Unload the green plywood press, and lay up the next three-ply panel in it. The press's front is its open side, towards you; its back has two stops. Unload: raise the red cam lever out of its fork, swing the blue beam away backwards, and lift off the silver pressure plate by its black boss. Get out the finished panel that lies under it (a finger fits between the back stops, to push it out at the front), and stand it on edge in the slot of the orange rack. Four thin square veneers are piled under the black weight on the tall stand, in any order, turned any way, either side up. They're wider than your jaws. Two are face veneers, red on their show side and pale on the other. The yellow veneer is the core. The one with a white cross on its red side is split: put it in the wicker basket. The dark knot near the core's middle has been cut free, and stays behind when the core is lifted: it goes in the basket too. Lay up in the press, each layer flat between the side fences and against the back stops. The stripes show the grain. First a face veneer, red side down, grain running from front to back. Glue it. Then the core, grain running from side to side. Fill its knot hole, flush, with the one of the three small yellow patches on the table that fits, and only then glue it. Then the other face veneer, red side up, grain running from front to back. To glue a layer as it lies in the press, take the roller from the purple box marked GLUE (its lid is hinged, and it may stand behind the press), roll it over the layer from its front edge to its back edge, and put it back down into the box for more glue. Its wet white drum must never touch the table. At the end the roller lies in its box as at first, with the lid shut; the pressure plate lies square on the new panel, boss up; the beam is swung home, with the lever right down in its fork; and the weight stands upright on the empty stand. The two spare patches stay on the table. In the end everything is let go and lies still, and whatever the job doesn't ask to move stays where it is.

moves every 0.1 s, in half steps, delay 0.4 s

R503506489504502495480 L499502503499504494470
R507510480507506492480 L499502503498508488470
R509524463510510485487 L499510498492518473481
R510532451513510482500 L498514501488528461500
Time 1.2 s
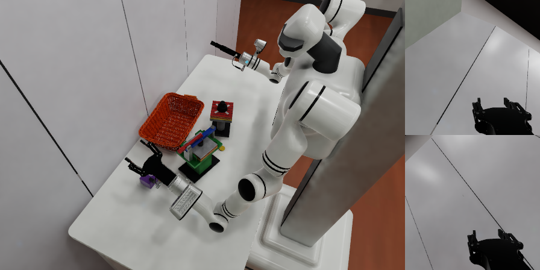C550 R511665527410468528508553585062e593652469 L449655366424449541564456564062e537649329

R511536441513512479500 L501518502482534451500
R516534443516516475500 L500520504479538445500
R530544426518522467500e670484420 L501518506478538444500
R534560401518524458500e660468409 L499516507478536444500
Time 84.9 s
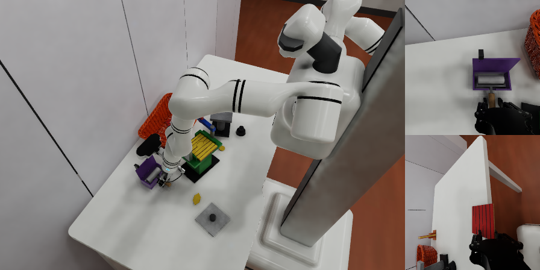C550 R606724462443565550560575472034e652617418 L464726379478596514553500585032e494594359

R491478505497500499490e512474505 L500500500498500501493
R497490504499500498488 L500494500500500500493
R503502501499500498492 L500488500500500500493
R503506501499502498487 L498468501
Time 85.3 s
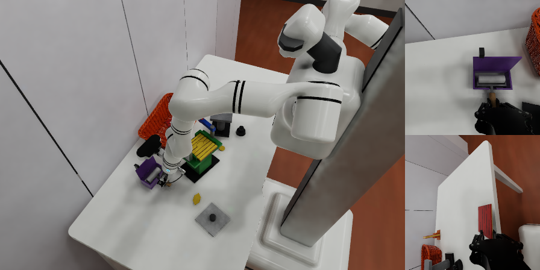C550 R604717463443565550560575472021e653611416 L464727378478597514553500585014e494594359

R501502502500502500492 L497452504
L497440499500500500490
L503434494497498499490
L528428476494496497490
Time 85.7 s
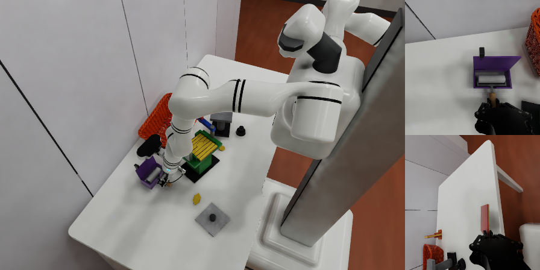C550 R603716463443566550560574471005e654608416 L465724378479597514553500585014e495591360

L552424467490498494490
L566424454489496492490
L569424455489496492490
L575426458489496492490
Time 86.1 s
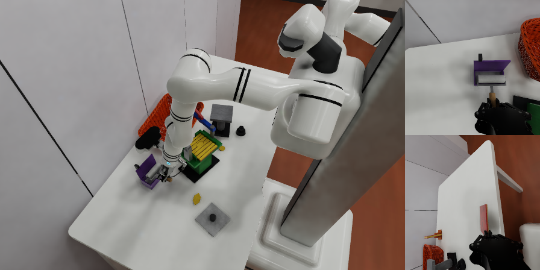C550 R603716463443565550560574471005e654608416 L468712376481597511552501585014e496578361

L579426465489500492490
L588434486492506493490
L591440503494508494490
L588458538498516492490
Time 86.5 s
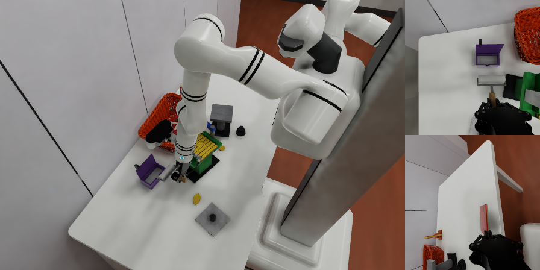C550 R603716463443565550560575471005e654608416 L485697365488599501550505586014e503562363

L578472567501522493490
L566490578502524492490
L553502571502522492490
L531506552500516496490
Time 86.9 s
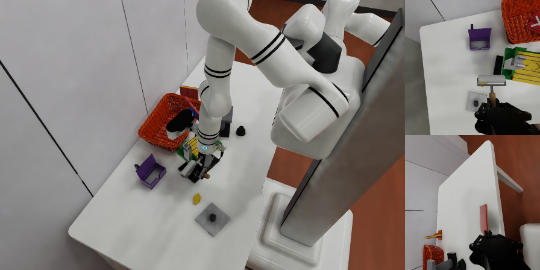C550 R603716463443565550560575471005e654609416 L506685367495600498558505582014e516550371

L519506531499510498490
L505504513
L500500504
hold
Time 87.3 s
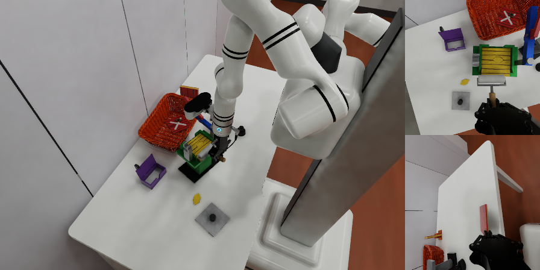C550 R603716463443565550560575471005e654608416 L516685380500600500568500574014e524549379

hold
hold
hold
hold
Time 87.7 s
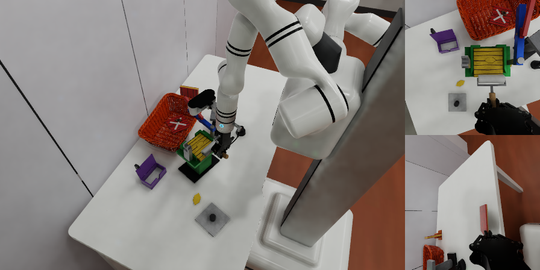C550 R603716463443565550560575471005e654608416 L517686381500600500569500572014e526550382

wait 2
L500510500
L498518501
L502524499501502497490
L502526499
L501520497
L501512497
R500494500 L496506505
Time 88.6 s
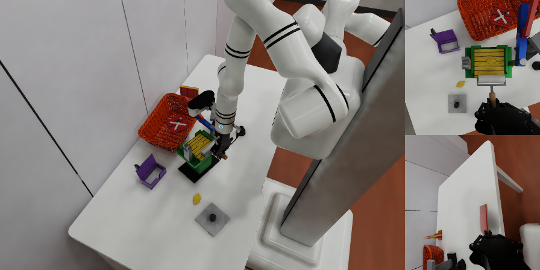C550 R603716463443565550560574471005e654608416 L516688382500600500570500572014e524552382

R500488500 L491504512
R500468500 L486504517
R496450500 L481502520
R465452467498480508496 L482502521
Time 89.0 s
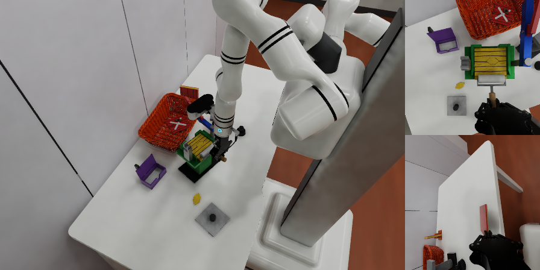C550 R603716463444566550560574471005e654607416 L515691382500600501569500572015e522554383

R435460433492462514496 L482502521
R414460419489450522496 L481502520
R409458418491448525496 L483502519
R409460413492448527496 L483504519
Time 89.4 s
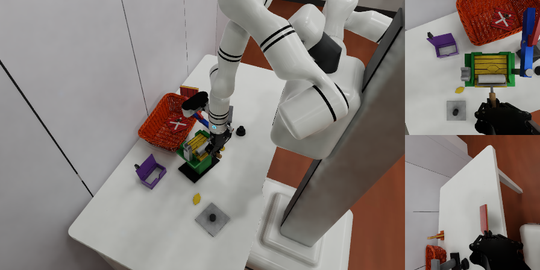C550 R600709459439566544561575474005e657602419 L510691387500600501569499572015e525556387

R406458413493448529496 L484504520
R407460414494448531496 L486504517
R409460413494450535496 L489504513
R411460410495452537496 L497490504
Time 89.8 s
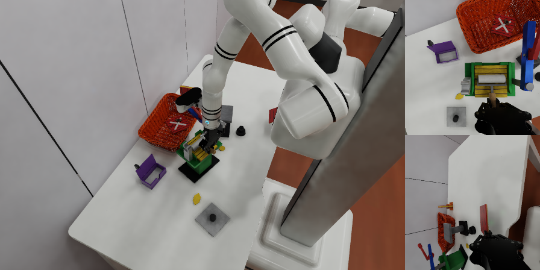C550 R586703443421558518556581486005e661603429 L505691392500600501569499572015e527559390

R410460408496452539496 L507476496497502499490
R407458410495456541496 L487448493501502502490
R407460410495458541496e444596535 L468430492
R406462408495462537496e432594522 L431426483506496503490
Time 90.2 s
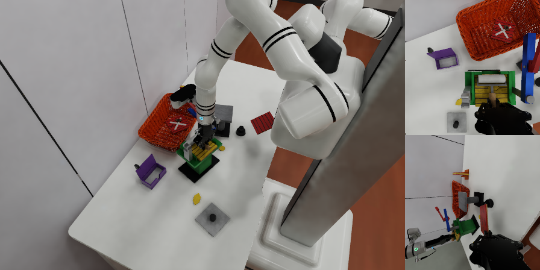C550 R569697425410540485541591499005e661614443 L502691395500600500569499572015e529559391

R402464410497466536496 L410430477511494503490
R402476410495472528496 L395476455510488506490
R402484413492476523496 L401520445510486506490
R407492423493480516496 L422572445507484505490
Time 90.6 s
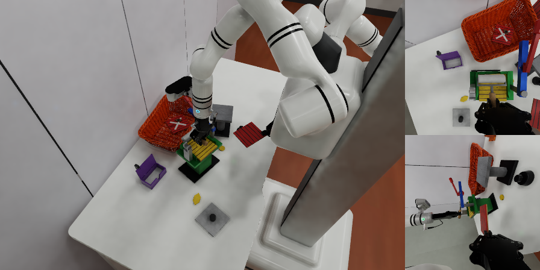C550 R551692407411517458517598505005e651632451 L496679392499600502570499572015e528555387

R414494436492484511496 L430602456507484508490
R439492456495490507496 L457624467504486507490
R463488470497494506496 L463630470502488508490
R483488486 L477620479501490506490
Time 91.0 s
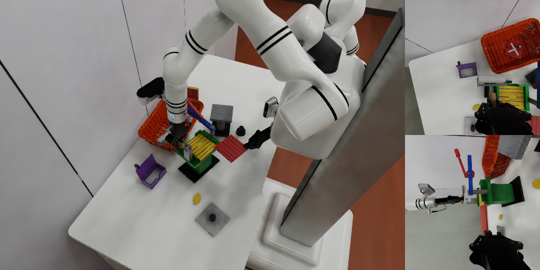C550 R533692391418504443504600503005e634647453 L474680384492599509564498577015e515557378

R493488495 L482610480501490506490
R498488496 L491578487502494504490
R498488496 L498550488501496502490
R498488496e493502513 L497522495
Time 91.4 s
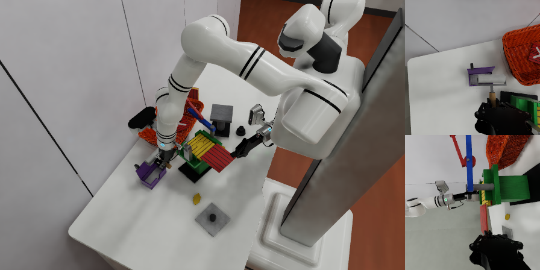C550 R524693385420502440501600501005e624652452 L465705379485598511558500582015e502573371

R500488496e493502513 L504508498
R502496499
hold
hold
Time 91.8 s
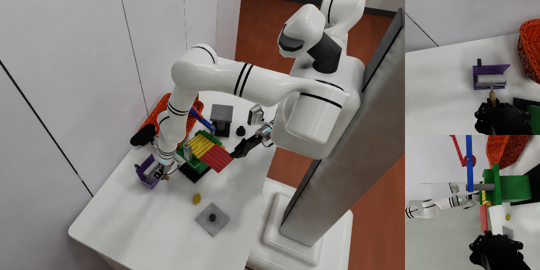C550 R524692385420501440501600500005e623653452 L464716378483598511555500583015e498584368

hold
hold
hold
hold
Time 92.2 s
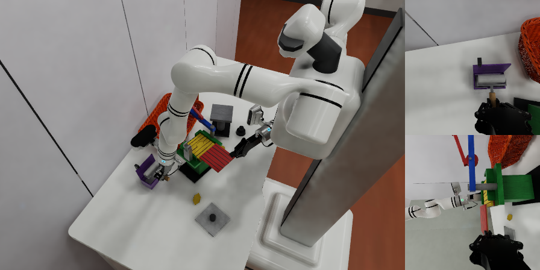C550 R524692385420500439500600500005e622653453 L464716378483598511555500583015e498584368

R496502505502500499496 L502512499
R491506512503502496496 L503522501500498500490
R482508521504502495496 L504530500
R476510527 L503532501
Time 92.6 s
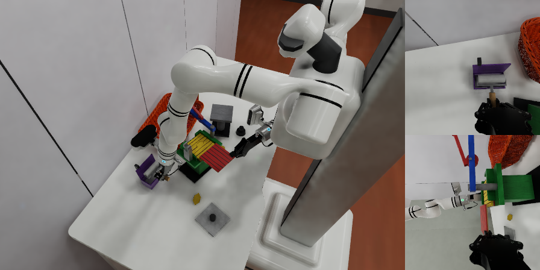C550 R524692385421500439500600500005e622653454 L464716378483598511555500583015e497585368

R473508529 L501534497
R472506527 L502534499
R473504526 L504526498
R475506525 L504518498
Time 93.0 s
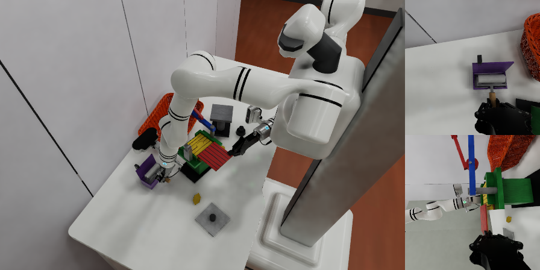C550 R521692388420503440502600502005e621653456 L464721378482598511555500584015e497589367

R482504517 L501508497
R486502512
R492502507e490500515 L499500498500500500518
R496502505e493500513 L499500498500500500518
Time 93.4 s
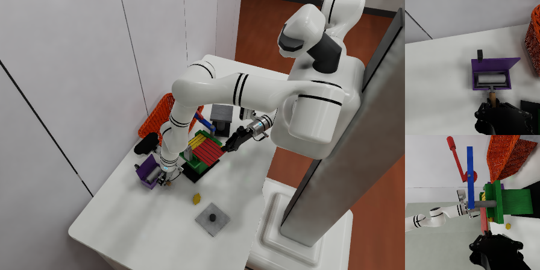C550 R516694393420503440502600503005e617654459 L464726378482598512555500584015e497594367

L499500498500500500514
hold
hold
hold
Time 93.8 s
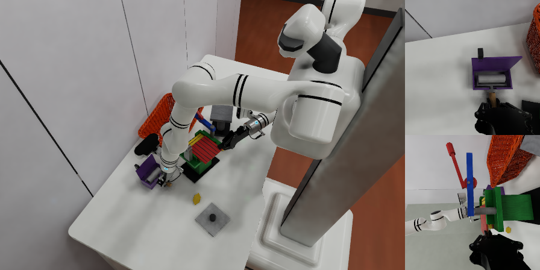C550 R514694395420503440502600502005e615654461 L464727378483598511555500584028e497595367

hold
R500502500499500498518 L502490499
R500500500499500498518 L504480498
R500500500500500500515 L495458507503500505500
L487440514505500509500
L464424529511498519469
